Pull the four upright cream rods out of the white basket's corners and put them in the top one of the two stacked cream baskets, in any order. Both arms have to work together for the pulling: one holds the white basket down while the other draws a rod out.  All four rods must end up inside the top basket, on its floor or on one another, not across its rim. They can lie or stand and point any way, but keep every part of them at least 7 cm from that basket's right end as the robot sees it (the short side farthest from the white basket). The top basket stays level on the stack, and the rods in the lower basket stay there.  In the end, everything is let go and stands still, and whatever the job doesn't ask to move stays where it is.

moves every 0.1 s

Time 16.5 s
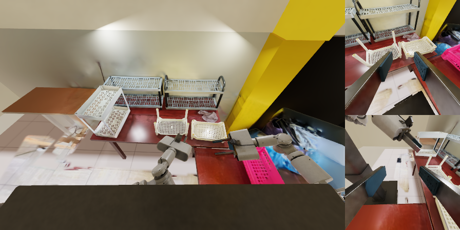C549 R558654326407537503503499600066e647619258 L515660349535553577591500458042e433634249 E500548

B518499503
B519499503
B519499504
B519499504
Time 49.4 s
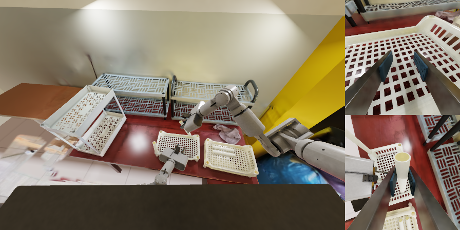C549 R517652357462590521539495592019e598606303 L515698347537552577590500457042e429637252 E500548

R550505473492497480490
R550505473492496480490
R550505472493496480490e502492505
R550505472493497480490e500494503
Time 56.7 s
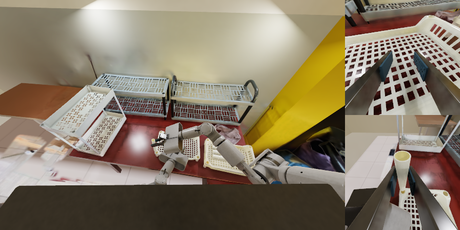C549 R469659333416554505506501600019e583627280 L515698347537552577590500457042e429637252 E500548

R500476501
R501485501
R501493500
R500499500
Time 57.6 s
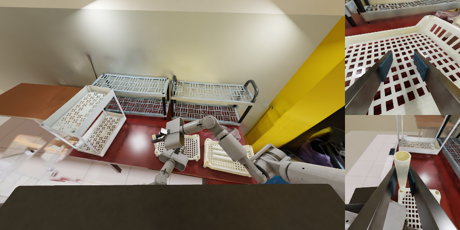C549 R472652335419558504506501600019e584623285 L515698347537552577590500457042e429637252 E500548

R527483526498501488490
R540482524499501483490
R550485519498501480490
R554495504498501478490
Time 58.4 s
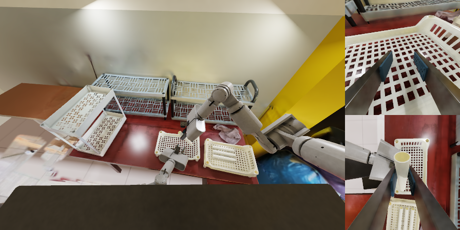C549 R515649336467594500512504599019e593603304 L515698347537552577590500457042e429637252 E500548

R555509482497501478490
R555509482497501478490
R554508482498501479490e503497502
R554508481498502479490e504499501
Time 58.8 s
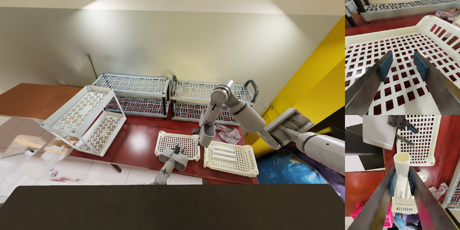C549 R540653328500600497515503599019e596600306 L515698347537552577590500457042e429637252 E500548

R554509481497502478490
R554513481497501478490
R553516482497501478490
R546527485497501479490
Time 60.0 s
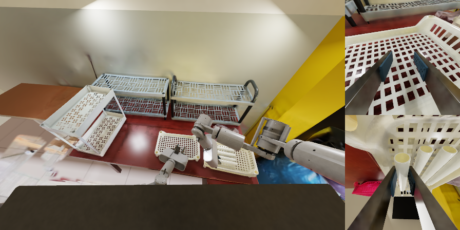C549 R573691317555582488521501598019e589609299 L515698347537552577590500457042e429637252 E500548

R500509500
R500505500
hold
hold
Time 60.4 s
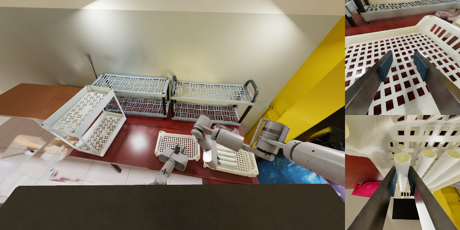C549 R573692317555582488521501598019e588610299 L515698347537552577590500457042e429637252 E500548

hold
R500500500500500500514 L500496500
R500500500500500500509 L500492500
R500494500 L500487500
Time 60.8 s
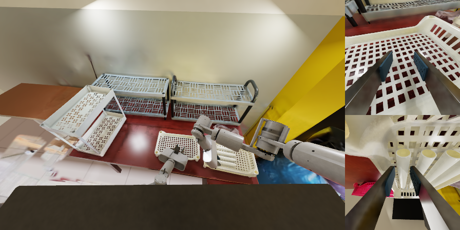C549 R573692317555582488521501598028e589609299 L515697347536553577590500457042e428638251 E500548

R500487500 L500482500
R501472500 L500474500
R502459500501501502500 L501468500
R513458497503501512510 L501466500
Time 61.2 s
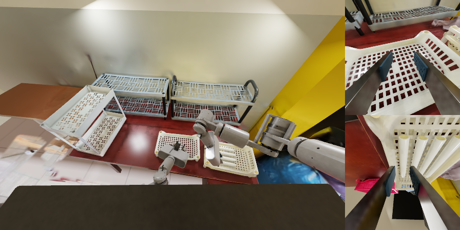C549 R574679316551585489521501598031e597606301 L514685347536553577590501457042e428638248 E500548

R524460493505500521510 L500466500
R531471491505500524516 L501474500
R532481491506500525512 L501481500
R530486490505501523513 L500490500
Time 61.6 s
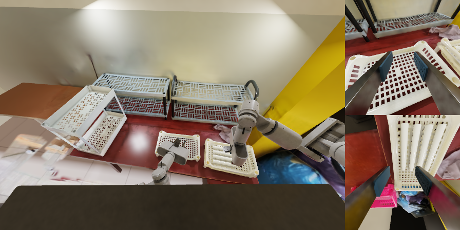C549 R585667313516599496520500598052e633602294 L514675347536553577590500457042e429638247 E500548

R528487491504501521509e583466462 L501497500
R519491494503501514506e564451476
R513494497502501508500
R506497500501500504500
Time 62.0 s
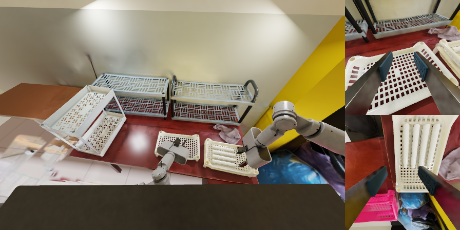C549 R592663310497600500521501598061e656588284 L514675347536553577590500457042e429638247 E500548

R503499500
hold
hold
hold
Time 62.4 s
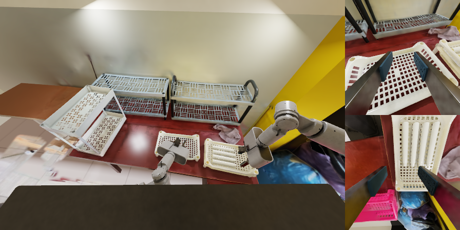C549 R593663310497600500521501598061e657587284 L514675347536553577590500457042e429638247 E500548

hold
hold
hold
hold
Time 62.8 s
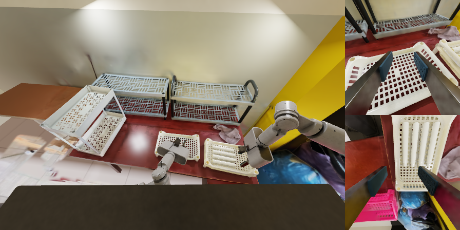C549 R593663310497600500521501598061e657587284 L514675347536553577590500457042e429638247 E500548

hold
hold
hold
hold
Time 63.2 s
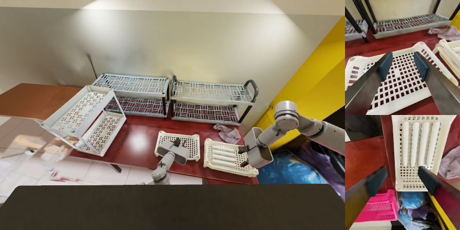C549 R593663310497600500521501598061e657587284 L515675347536553577590500457042e429638247 E500548

done
